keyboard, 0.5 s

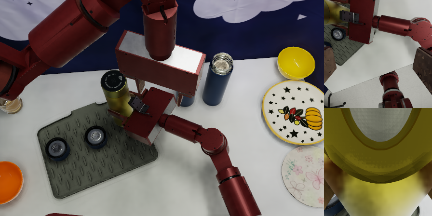R -116 834 407, -84 26 48, 50 0 87, 64. L -3 586 309, 0 100 0, 94 0 -34, 74. Camera 962, 0 91 42, 100 0 0

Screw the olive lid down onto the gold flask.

R> a1 f8 s1 x41
